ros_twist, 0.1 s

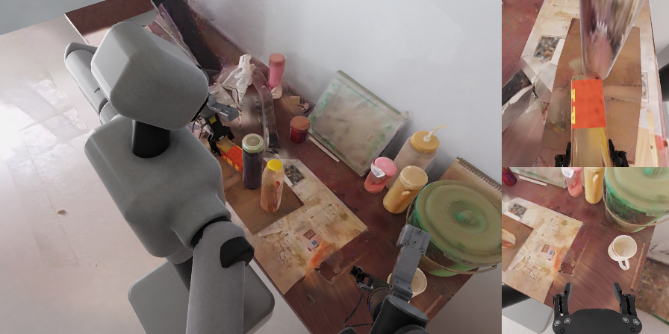R 255 -427 222, 50 24 -83, 36 -93 -4, 70. L 287 214 38, 6 -47 -88, -99 -13 0, 59. Camera -93 -424 937, 36 46 -81, 79 -61 0

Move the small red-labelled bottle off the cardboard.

right_twist: {linear: {x: 0.000, y: 0.000, z: 0.000}, angular: {x: 0.00, y: 0.00, z: 0.00}}
right_gripper: {position: 0.070}
left_twist: {linear: {x: 0.000, y: -0.004, z: -0.002}, angular: {x: 0.01, y: -0.02, z: 0.04}}
left_gripper: {position: 0.041}
